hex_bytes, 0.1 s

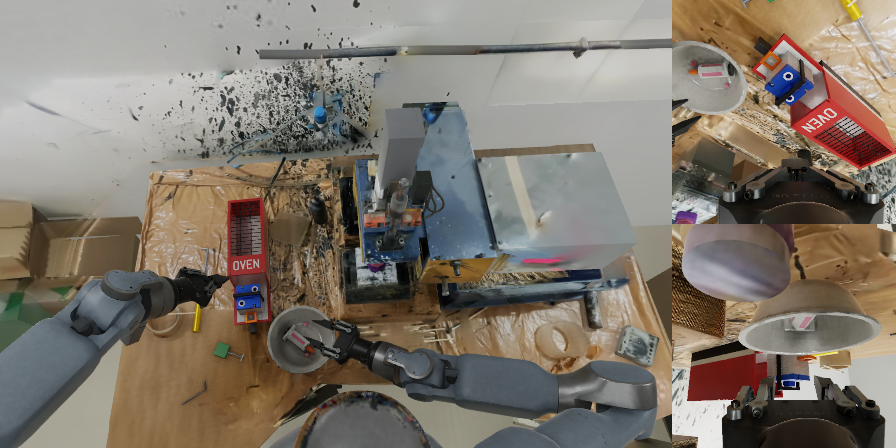R -53 1078 287, -82 38 42, -47 -3 -88, 42. L -236 932 360, 43 77 47, -74 0 67, 0. Camera 1187, 0 88 47, 100 -1 0

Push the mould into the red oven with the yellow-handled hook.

8357EE71F78D7D67B6976800800800800800800FFF
